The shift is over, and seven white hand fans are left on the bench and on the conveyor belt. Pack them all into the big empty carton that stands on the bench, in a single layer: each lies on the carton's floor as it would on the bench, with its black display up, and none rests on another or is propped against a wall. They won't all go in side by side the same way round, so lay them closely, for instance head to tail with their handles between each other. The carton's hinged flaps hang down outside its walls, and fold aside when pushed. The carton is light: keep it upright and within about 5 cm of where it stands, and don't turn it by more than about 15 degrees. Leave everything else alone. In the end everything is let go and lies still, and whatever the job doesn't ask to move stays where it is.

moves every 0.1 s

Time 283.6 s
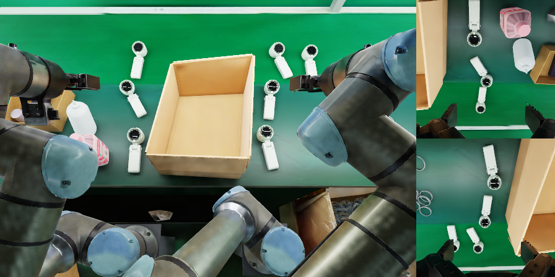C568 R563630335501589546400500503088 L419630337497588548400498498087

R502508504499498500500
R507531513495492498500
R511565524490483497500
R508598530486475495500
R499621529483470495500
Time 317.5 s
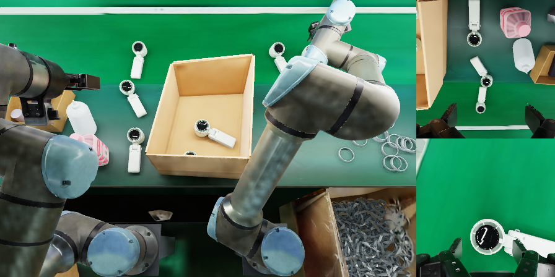C568 R609709437515591539528534410069 L419630337497588548400498498087

hold
R502506502500500500507
R504511504500501500507
R505512505500501500507
R504511505
R503511505
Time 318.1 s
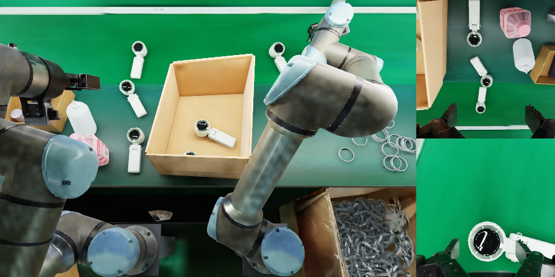C568 R610714439515591539527534410076 L419630337497588548400498498087

R503511505
R502510504
R502509504
R501507503
R501505503
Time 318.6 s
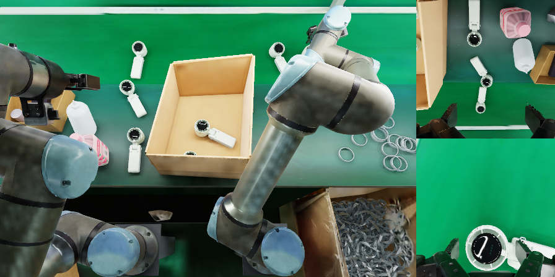C568 R611718441515591539527534410076 L419630337497588548400498498087

R501504502
R500503502501500500460
R500500501501500500460
R500499500500500500460
R500499500500500500460
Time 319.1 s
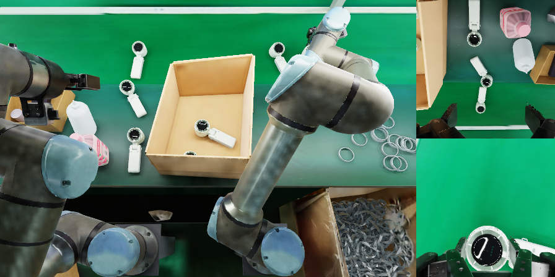C568 R611719441515591539527534410058 L419630337497588548400498498087

R500493500500500500460
R500487501500500500460
R500482500500500500460
R500480501
R500487500
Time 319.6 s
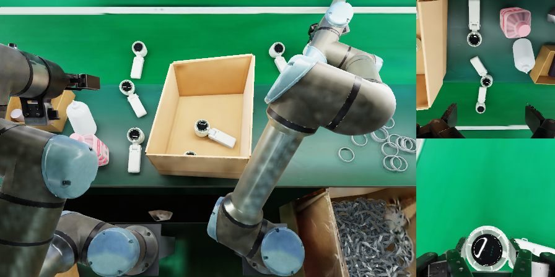C568 R611714441515591539527534410058 L419630337497588548400498498087

R500493501
R500497501
R500497501
R500498500
R500498500
R500498500
R500498500
R500498500
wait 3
R493492499
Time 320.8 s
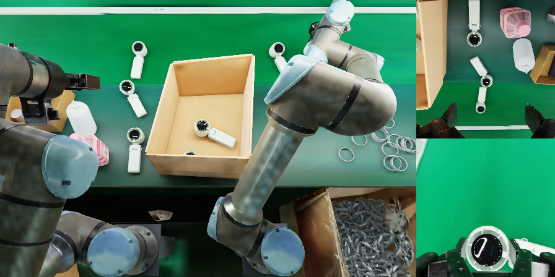C568 R611713441515591539527534410058 L419630337497588548400498498087

R474471496499502500490
R446442488498505501490
R419415477498508501490
R399396460498510501490
R430430469499507500490
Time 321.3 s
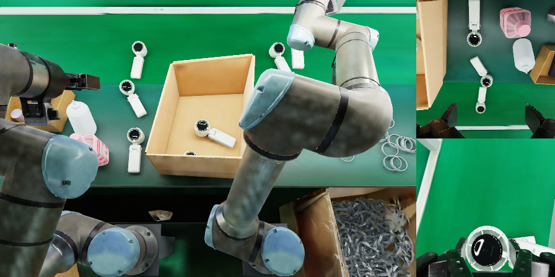C568 R582681431518592535518532407058 L419630337497588548400498498087

R426426456499508500490
R418420437499509499490
R426427443500508500490
R434433433501507499490
R436437420501508499490
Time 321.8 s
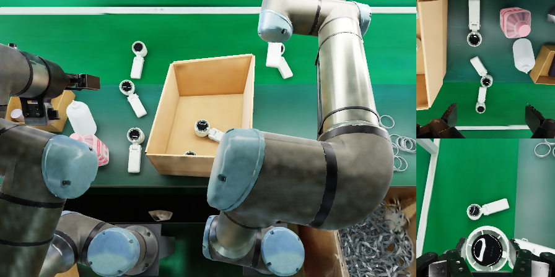C568 R552651405522592533507532406058 L419630337497588548400498498087

R443443428500507499490
R456454432501507499490
R464462432501506499490
R459456418503507498490
R478474448502504499490
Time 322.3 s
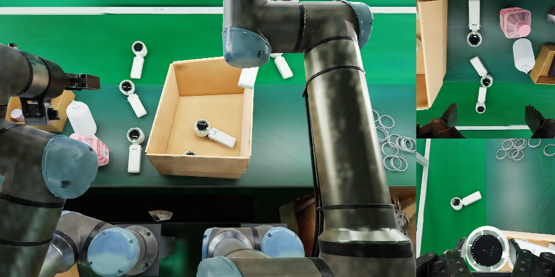C568 R532629371528590533498535406058 L419630337497588548400498498087

R491490477
R498498495
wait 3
R499502500
R498506502499503501490
R496512504499505502490
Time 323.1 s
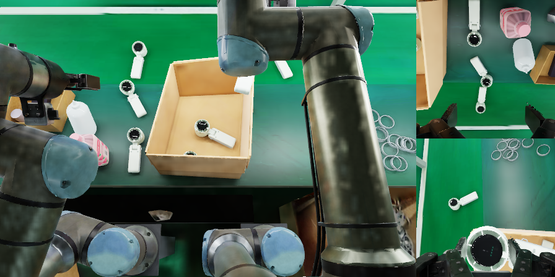C568 R530628368528591532495535406058 L419630337497588548400498498087

R494519506498509503490
R492524506498511504490
R491530507498514504490
R489534508498516505490
R487540508498518505490
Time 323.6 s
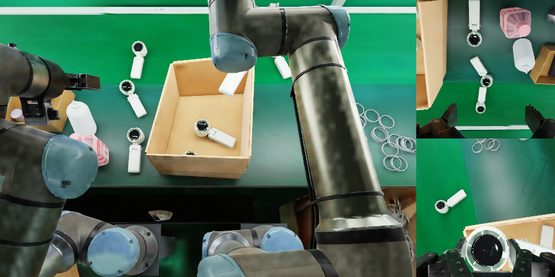C568 R526640371528593524474531409058 L419630337497588548400498498087

R486543508497520505490
R484547506497521504490
R484549505497523503490
R483551503497524502490
R483552502497525502490
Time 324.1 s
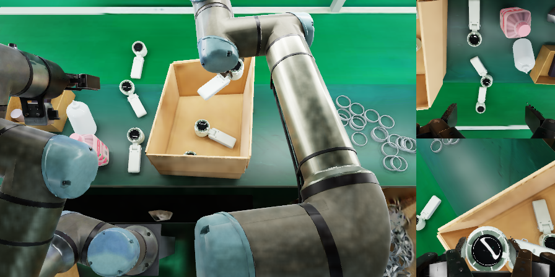C568 R519661373528595510442525422058 L419630337497588548400498498087

R483553499497525501490
R483553497497525500490
R483553495497525499490
R484552493498524497490
R484550491498524496490
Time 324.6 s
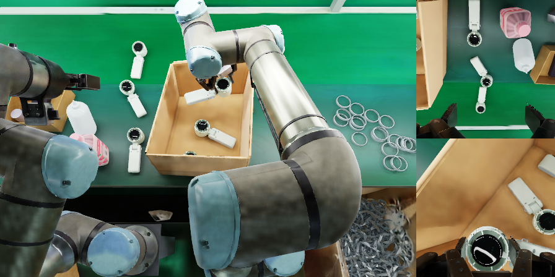C568 R511685371530595495417524449058 L419630337497588548400498498087

R485547490498523496490
R487544489498522496490
R488541489499519495490
R489538488499517495490
R491533489499515495490
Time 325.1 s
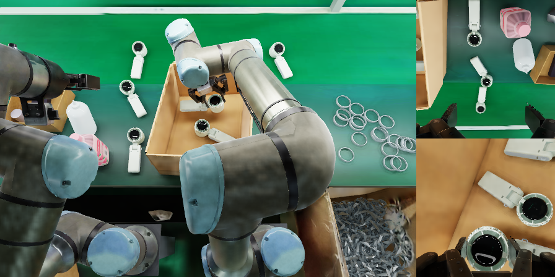C568 R506703366534593483407530477058 L419630337497588548400498498087

R493528490499513496490
R494523492499511496490
R496517493499508497490
R497511496500505498490
R499504498
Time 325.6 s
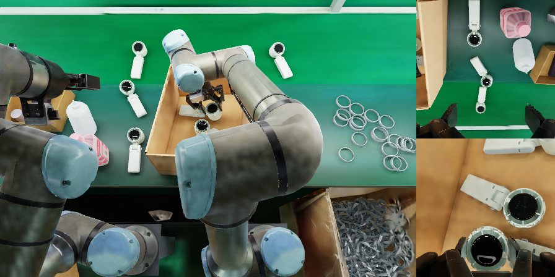C568 R503711363535591478406534490058 L419630337497588548400498498087

R500502499
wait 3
R500504500
R500508500
R500510500500499500490
R501508500
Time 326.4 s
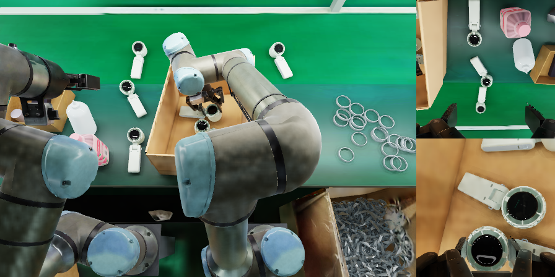C568 R504713363535591479407534490058 L419630337497588548400498498087

R500506500
R500506500
R500504500499500500514
R500502500499500500512
R498495501499500500512
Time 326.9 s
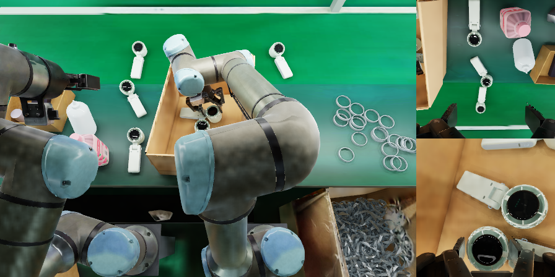C568 R504715363536591478407534489066 L419630337497588548400498498087

R496490503500500500507
R494486504
R493485504
R495490502
R497495501
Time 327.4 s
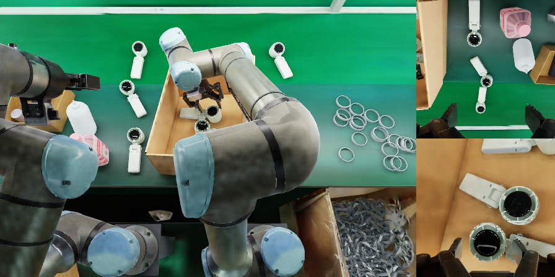C568 R502710364536591478407534489069 L419630337497588548400498498087

hold
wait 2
R503466519506498503500
R515386553519494509500
R515393549518495508500
R526352546524493508500
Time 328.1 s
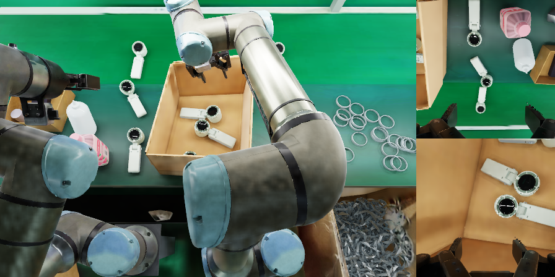C568 R505679378528596497405528489069 L419630337497588548400498498087

R524377524519494505500
R522392520517494504500
R507472503504498501500
hold
hold
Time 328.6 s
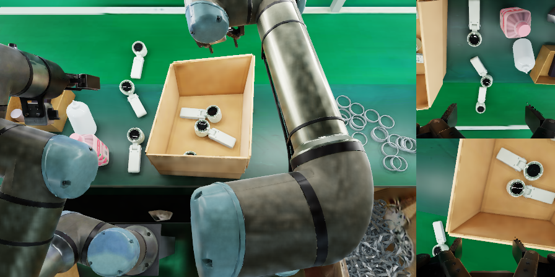C568 R511649384524596513404525488069 L419630337497588548400498498087

hold
R506509511500503502500
R521529539502510508500
R546558575504520515500
R576584602506528521500
R557561571504520515500
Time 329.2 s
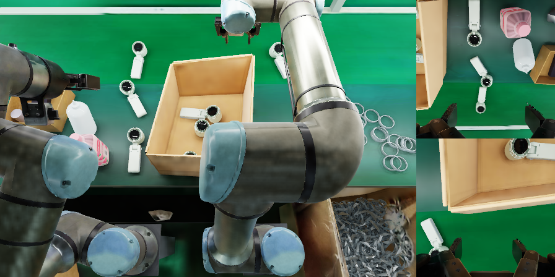C568 R528670410509599514401507513069 L419630337497588548400498498087

R574570570506522516500
R593579569508525517500
R585570560507522515500
R581563544507519514500
R575556532507516512500
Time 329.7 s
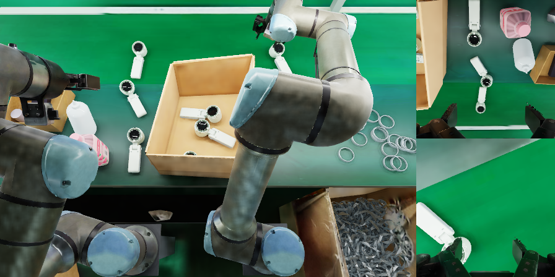C568 R562699436492597523411482542069 L419630337497588548400498498087

R580558530506517512500
R535527511503507505500
R509507503
hold
hold
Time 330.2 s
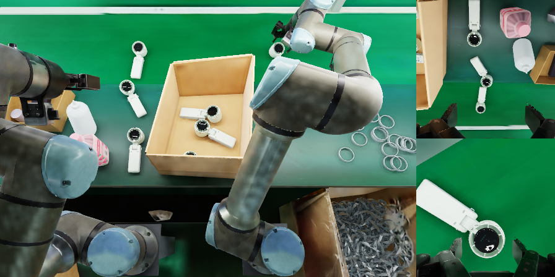C568 R576710442487595528418474550069 L419630337497588548400498498087

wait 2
R499505502500500500507
R498511503500500500507
R498514504500500500507
R498514504
R498514503
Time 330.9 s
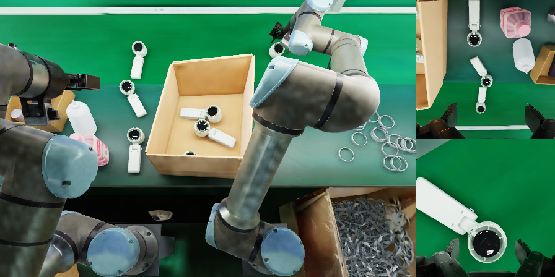C568 R575714443487595528418474550076 L419630337497588548400498498087

R498514504
R498512503
R498512503
R499508502
R499508502
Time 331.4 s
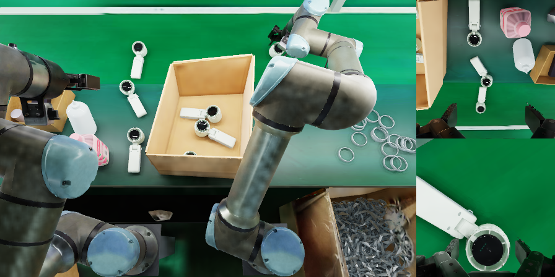C568 R575719444487595528418474550076 L419630337497588548400498498087

R499506502
R499505501500501500460
R499502501500501500460
R499501500500500500460
R499501500500500500460
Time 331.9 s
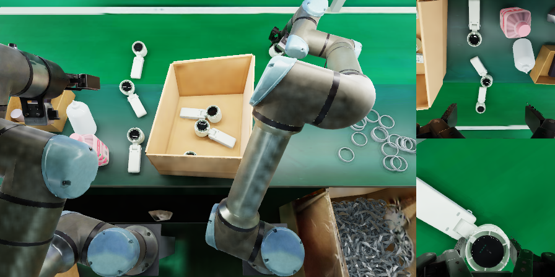C568 R575720445488595528418474551060 L419630337497588548400498498087

R499495500500500500460
R499489500500500500460
R499483499
R500482500
R500488500
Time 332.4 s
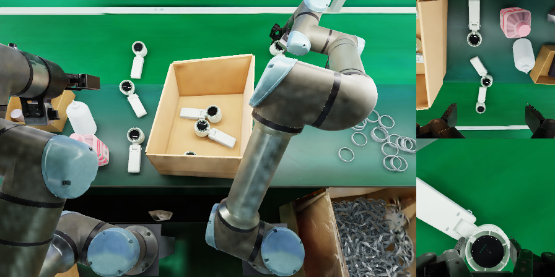C568 R575715444487595528418474551060 L419630337497588548400498498087

R500494501
hold
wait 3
R494488498
R480460491499498500490
R460422479499496500490
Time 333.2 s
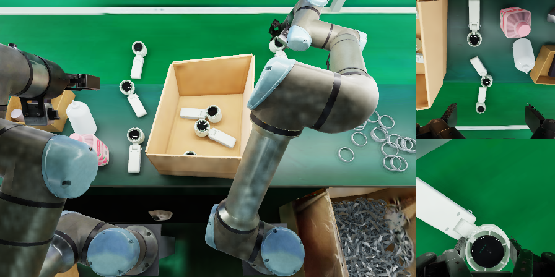C568 R570706443487595528417474550060 L419630337497588548400498498087

R442391463499495500490
R430374447500494500490
R453418461500496500490
R453423454500496500490
R454427447499496501490
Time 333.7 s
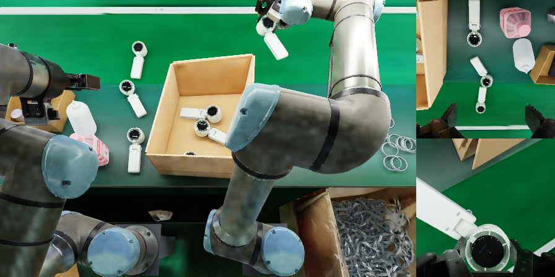C568 R547663423485595526414474544060 L419630337497588548400498498087

R444413433499495501490
R464446453500496500490
R483477478
R496496494
hold
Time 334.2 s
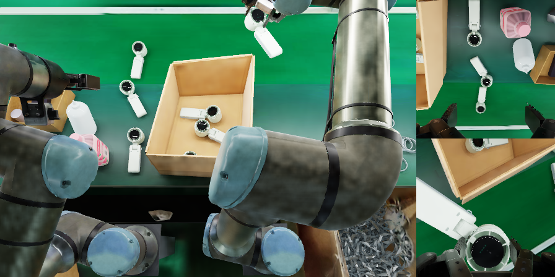C568 R535644407484595525412474540060 L419630337497588548400498498087

R500502500
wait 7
R491501494500499500490
R467504476499494500490
R435508449499488500490
R410513421500482500490
